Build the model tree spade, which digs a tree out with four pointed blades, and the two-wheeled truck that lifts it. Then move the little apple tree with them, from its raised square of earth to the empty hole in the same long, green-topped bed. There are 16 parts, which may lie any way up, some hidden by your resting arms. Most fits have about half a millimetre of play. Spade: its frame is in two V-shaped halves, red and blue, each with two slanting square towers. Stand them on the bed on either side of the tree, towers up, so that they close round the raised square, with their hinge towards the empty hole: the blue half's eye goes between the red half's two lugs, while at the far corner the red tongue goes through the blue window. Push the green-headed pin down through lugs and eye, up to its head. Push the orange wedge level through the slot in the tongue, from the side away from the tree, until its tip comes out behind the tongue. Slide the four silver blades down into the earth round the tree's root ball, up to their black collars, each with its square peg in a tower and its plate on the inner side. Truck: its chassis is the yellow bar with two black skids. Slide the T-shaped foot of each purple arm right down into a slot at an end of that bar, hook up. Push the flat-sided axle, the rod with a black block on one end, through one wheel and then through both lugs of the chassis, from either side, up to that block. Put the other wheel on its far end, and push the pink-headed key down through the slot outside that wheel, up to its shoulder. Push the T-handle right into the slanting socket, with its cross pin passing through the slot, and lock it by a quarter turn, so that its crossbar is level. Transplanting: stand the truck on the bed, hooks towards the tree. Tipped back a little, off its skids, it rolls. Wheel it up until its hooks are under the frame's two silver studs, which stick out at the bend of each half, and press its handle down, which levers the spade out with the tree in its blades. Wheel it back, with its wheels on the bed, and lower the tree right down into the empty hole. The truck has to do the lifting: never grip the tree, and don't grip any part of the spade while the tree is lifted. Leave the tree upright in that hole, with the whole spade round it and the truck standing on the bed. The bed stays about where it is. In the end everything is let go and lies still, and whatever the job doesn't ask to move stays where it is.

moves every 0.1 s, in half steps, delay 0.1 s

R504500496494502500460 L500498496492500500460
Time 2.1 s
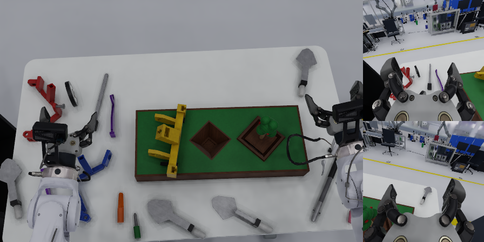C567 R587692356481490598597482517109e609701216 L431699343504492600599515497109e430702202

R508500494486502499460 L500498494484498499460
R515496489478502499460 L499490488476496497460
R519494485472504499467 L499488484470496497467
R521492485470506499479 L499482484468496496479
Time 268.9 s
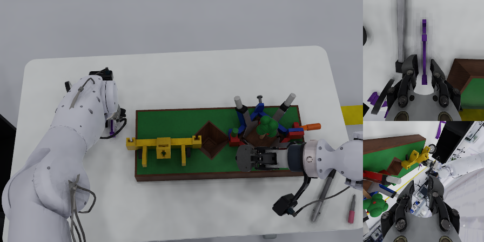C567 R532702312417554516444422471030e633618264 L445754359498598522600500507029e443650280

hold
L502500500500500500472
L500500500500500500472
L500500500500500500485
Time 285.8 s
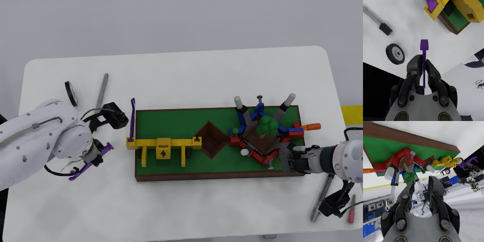C567 R559705312450582527417464457030e638607251 L444727321509599509563502423006e409618260

L553474531506538504495
L551474528506538504495e527498521
L551476528506536504495e525502521
L551480526504536506495
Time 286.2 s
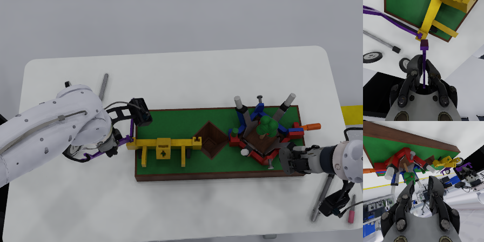C567 R559705312450582527417464457030e638607251 L455721327509599511539506408006e415616265

L549484524504538506495
L547484524504536504495
L543488520502536504495
L543490520502538504495
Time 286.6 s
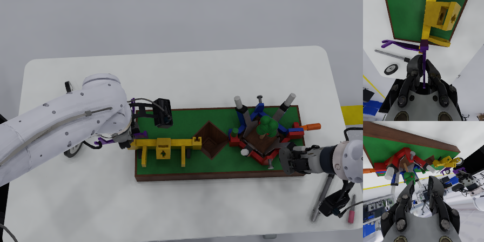C567 R559705312450582527417464457030e638607251 L466718332508599510512509401006e422616270

L539494520502536504495
L539496518502536504495
L537500518502536504495
L537500516502536504495
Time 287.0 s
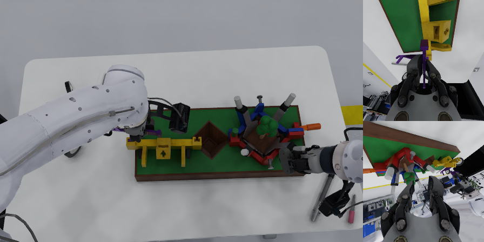C567 R559705312450582527417464457030e638607251 L475717335507599509483510402006e429617274

L535502514502536504495
L535502514500538504495
L533504514500538502495
L535504516500536502495
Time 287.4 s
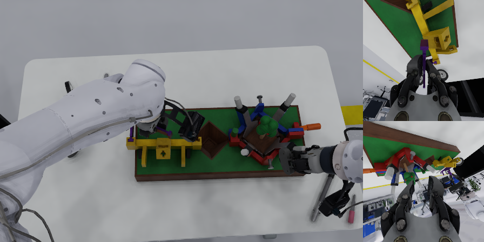C567 R559705312450582527417464457030e638607251 L482718338507599507456510411006e435619277

L533504512500536502495e543498512
L535502512500536502495e550490510
L523500517502536506495
L525502517502534506495
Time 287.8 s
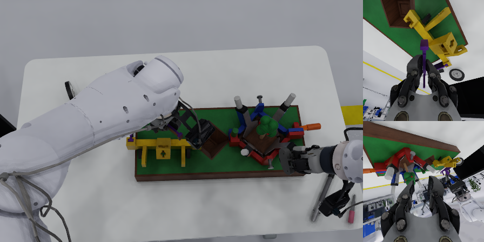C567 R559705312450582527417464457030e638607251 L490718339507600505432509427006e443621279

L529504511500536504495
L531504512500536504495e566484505
L525504513502536506495e570484501
L515502517504536510495
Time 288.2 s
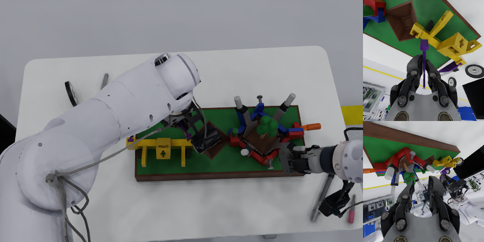C567 R559705312450582527417464457030e638607251 L498720341507600503415507448006e453621281

L515504515500536508495
L523506513500536506495
L525504513500536506495
L525502513500536504495
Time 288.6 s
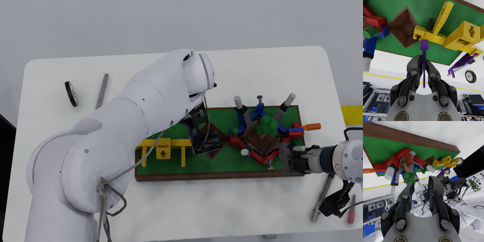C567 R559705312450582527417464457030e638607251 L503721342503600501404503474006e464622281

L514500511502520502495
L510504508500514502495
L514508509500518504495
L516510509500518504495
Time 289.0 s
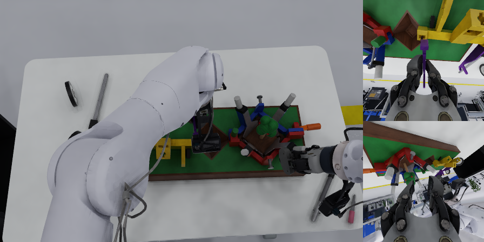C567 R559705312450582527417464457030e638607251 L507721344501600500400501491006e470625281

L506510506500510502495
L500512508
L500514504
L502514502502502500495e492516504
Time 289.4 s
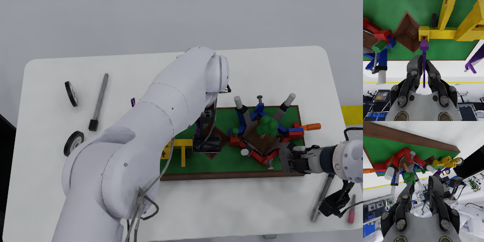C567 R559705312450582527417464457030e638607251 L509724344500600500400500497006e473629281

L500512504e490516504
L502506500
hold
L498498504
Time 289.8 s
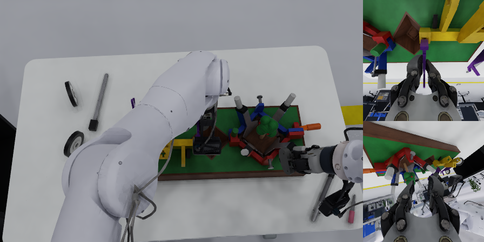C567 R559705312450582527417464457030e638607251 L510726344500600500400500499006e472631281

L498498504
L498498504
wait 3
L498504502
L498510502500502500495
L500512500
L500510498
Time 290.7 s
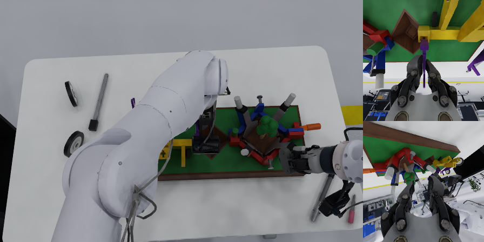C567 R559705312450582527417464457030e638607251 L509727345500600501400500499006e472632281

L502510498
L502510498
L502510498
L502508500
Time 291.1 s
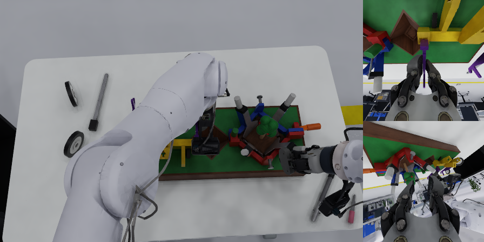C567 R559705312450582527417464457030e638607251 L509729345500600500400500499006e472633281

L502512500e496520502
L500516498e496524502
L502514496
L502512498
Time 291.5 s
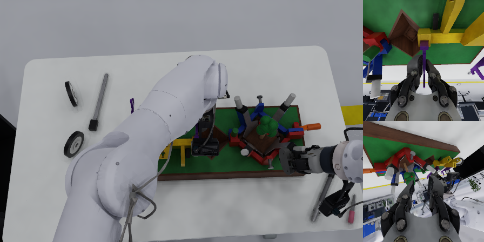C567 R559705312450582527417464457030e638607251 L509731345500600501400500499006e472636282

L502514498
L502512498
L502512498
L502514498
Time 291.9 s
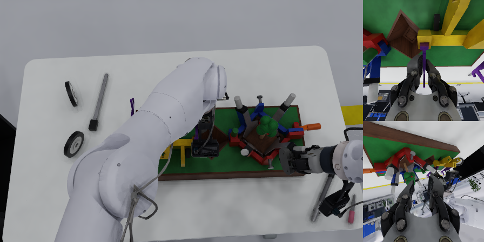C567 R559705312450582527417464457030e638607251 L509733345500600501400500499006e472638282

L502512498
L502510500
L502510500
L502512498
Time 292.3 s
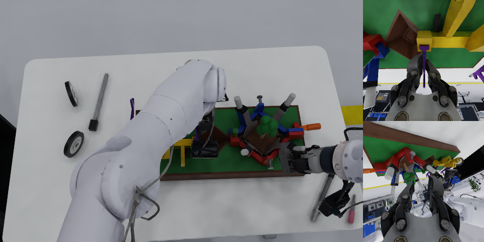C567 R559705312450582527417464457030e638607251 L509735345500600501400500499006e472640281

L502512498e498520498
L502508498e498516500
L500500500500500500495
hold
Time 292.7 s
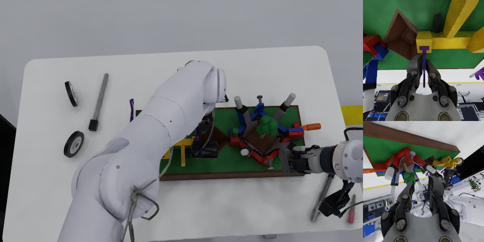C567 R559705312450582527417464457030e638607251 L509736345500600501400500499006e472642281

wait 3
L500502500500500500515
L500502500500500498515
L502500500500500498512
hold
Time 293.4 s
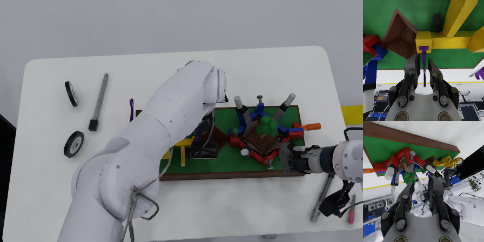C567 R559705312450582527417464457030e638607251 L509736345499600501400499499019e472641281

hold
hold
hold
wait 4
R478498499498502508500 L498488500500500500513
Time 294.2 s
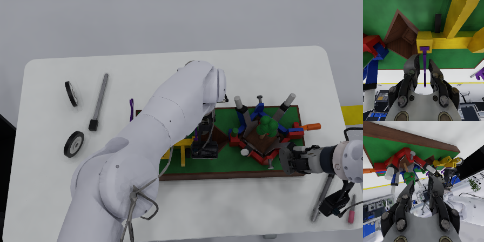C567 R559705312450582527417464457030e637608251 L509736345500600501400500499020e472641281

R454496498495502516500 L498476500500500500513
R436496497493500520500 L494468500500500500508
R430498499491500520500 L490468498
R432498499491500520500 L488468499
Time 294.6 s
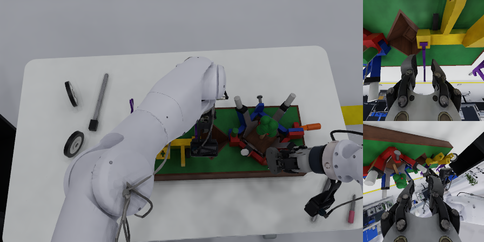C567 R549704312441577524421453460030e635609256 L508731345500600501400500500033e470637282

R432498497491502520500 L470478497500504502500
R430498497491502520500 L452486494500508502500
R426498496491500522500e466508544 L440490493500510502500
R428498499491500522500e464510544 L434494493500510500500
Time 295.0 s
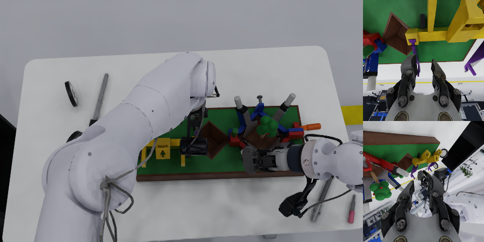C567 R534703311430569520429439464030e630611264 L501727344500600501400500503033e463631282

R430500497491500520500 L428498491500510500500e436482497
R430498497491502520500 L424500490500510502500e436484495
R442498497491502518500 L432498489498510500500
R452498498493500514500 L430498489498512500500
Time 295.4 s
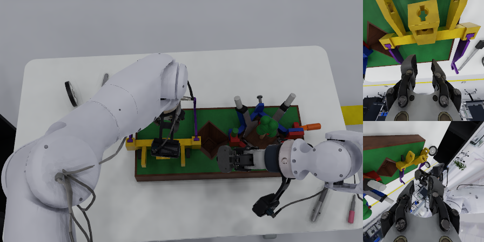C567 R520702311421559517439427469030e624614272 L487726343500600501401500511033e451626282

R456500500495500512500 L426500490500510500500
R474500501498500508500 L426500490500510502500
R494502502 L426500490500510502500
L426498490500510502500
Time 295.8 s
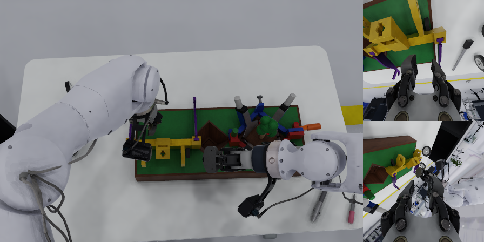C567 R513701310417554515444422471030e621617275 L472726341500600500402500519033e441623279

L424500490500510500500
L426500490500510500500
L424500490500510502500
L456500494500506502500
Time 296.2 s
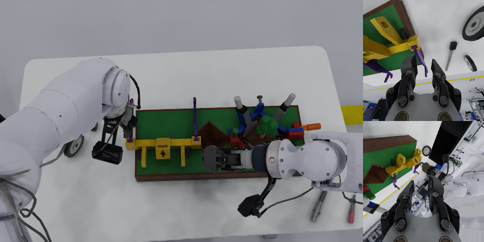C567 R513701311417554515444422471030e621617275 L457726339501600500404500527033e432621276

L454500494500506502500
L440500491498510500500
L422500492500508500500e457506480
L424498492500510502500e457506480
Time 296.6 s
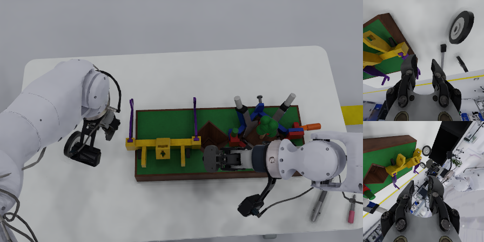C567 R513701311417554515444422471030e621617275 L446725338500600500406500533033e427620274

L428500491498510500500
L434500493500508500500
L452500494
L464504496500504500500
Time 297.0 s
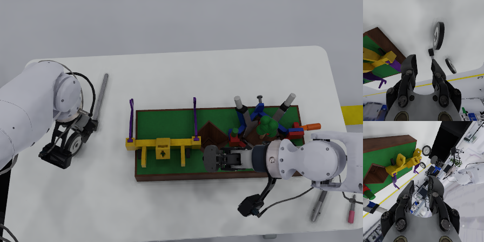C567 R513701311417554515444422471030e621617275 L433725336500600500408500539033e420621270

L464506496500508500500
L458508496
L468508496500502502500
L474508497500504502500
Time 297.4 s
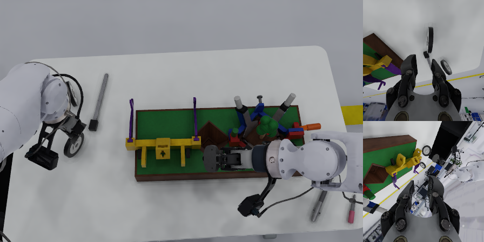C567 R513701311417554515444422471030e621617275 L426726336501600500410500543033e418621269

L480506497
L486510497
L490514498
L492516498
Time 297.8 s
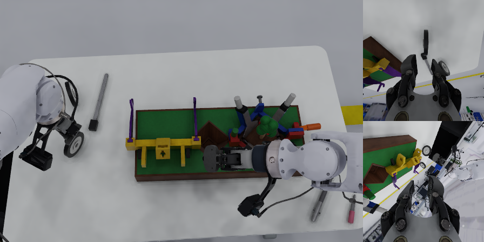C567 R513701311417554515444422471030e621617275 L423727336500600500410500544033e417622268

L490516498
L492516498
L494510498
L496504498
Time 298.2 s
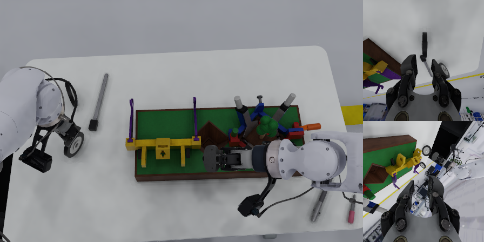C567 R513701311417554515444422471030e621617275 L422729335500600500410500544033e417624269

hold
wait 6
L500508500
L500514500
L500512500
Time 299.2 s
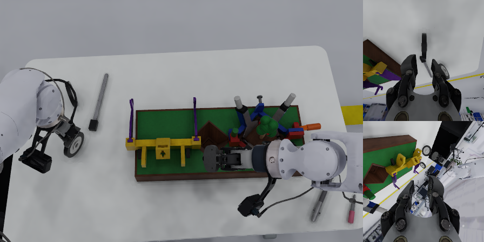C567 R513701311417554515444422471030e621617275 L422731335500600500410500544033e417624269

L500510500
L502512502
L502512502
L502512500
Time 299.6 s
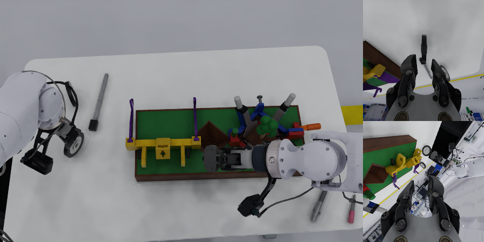C567 R513701311417554515444422471030e621617275 L422733335500600500410500544033e417626269

L500514500
L502512502
L502512502
L502512502
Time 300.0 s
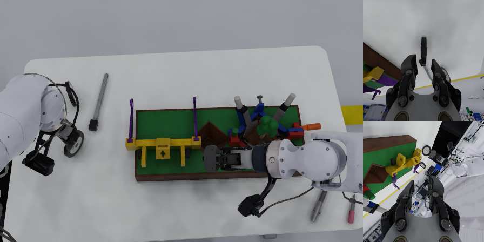C567 R513701311417554515444422471030e621617275 L422736335500600500410500544033e418627270

L502512500
L502512502
L502514502
L502512502
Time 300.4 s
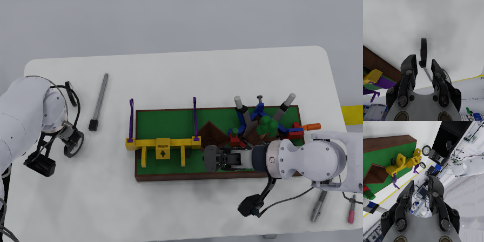C567 R513701311417554515444422471030e621617275 L421738335500600500410500544033e418629271

L502512500
L504512502
L504512502
L502506502
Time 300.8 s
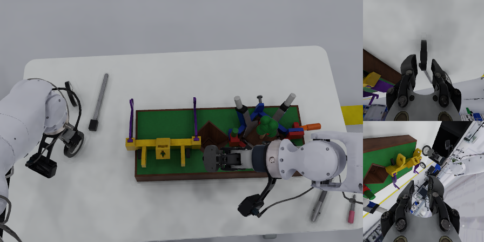C567 R513701311417554515444422471030e621617275 L421741335500600500410500544033e419631271

hold
hold
hold
L502498502500502498467
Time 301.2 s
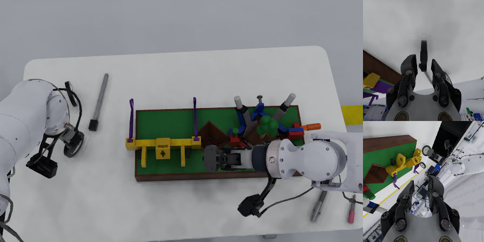C567 R513701311417554515444422471030e621617275 L421741335500600500410500544033e419631271

L502498500500502498467
L500500500500500500480
L500500500500500500488
L500500500500500500488
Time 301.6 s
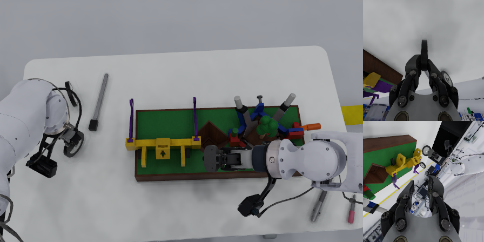C567 R513701311417554515444422471030e621617275 L422741335500600500410500545013e419631271

L500500500500500500488
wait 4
L500488500
L500476500
L508452498500496500490
L514438495
L539428488500490500490
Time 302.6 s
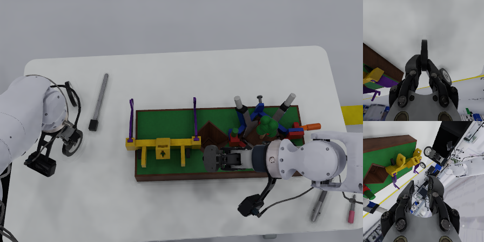C567 R513701311417554515444422471030e621617275 L423735334500600499410500543013e418627270

L559424481500482500490
L581428474500480498490
L586436470500478498490
L582456470500480498490
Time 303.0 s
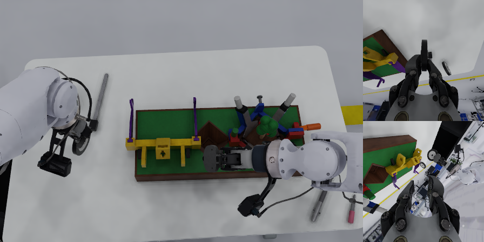C567 R513701311417554515444422471030e621617275 L435721330500600499404500529013e417616266

L573472473500482498490e496484492
L569478475500484498490e498492496
L569490473500482498490
L569500475500482498490
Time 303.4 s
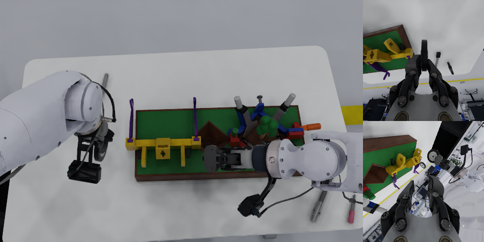C567 R513701311417554515444422471030e621617275 L449716325500600499401500514013e417612265

L569506473500484498490
L559516479500486500490
L547522482498492500490
L535524486498494500490
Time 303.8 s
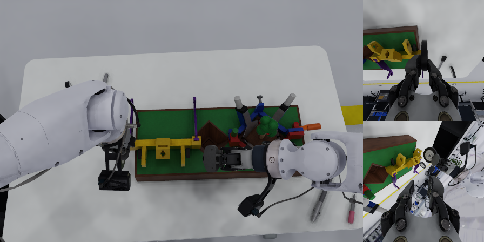C567 R513701311417554515444422471030e621617275 L461717321500600500400500502013e419613267

L529520489500494498490
L524516491500494498490
L514508493
L508508496
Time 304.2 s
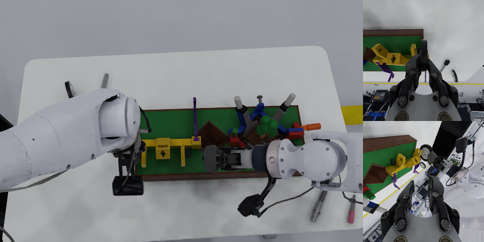C567 R513701311417554515444422471030e621617275 L466721319501600499400501497013e421616269

L508512498
L508514498
L508512500
L508512500
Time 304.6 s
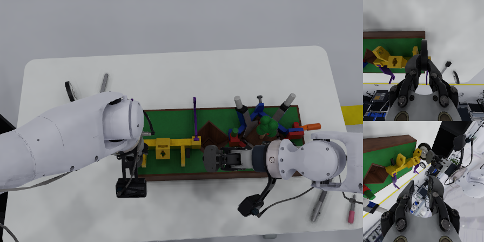C567 R513701311417554515444422471030e621617275 L468723318501600499400501498013e421617270

L506512500
L504506500
hold
hold
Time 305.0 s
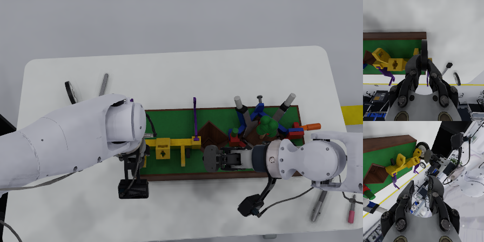C567 R513701311417554515444422471030e621617275 L469725318501600499400501497013e422618271

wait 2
L502506502500498502490
L504512502502500502490
L504510500
L502506498
L502504500
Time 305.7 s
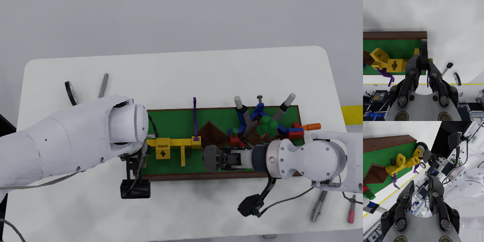C567 R513701311417554515444422471030e621617275 L469727319500600500400500497013e423619271

L502506500
L502506500
L502504500
Le508496504
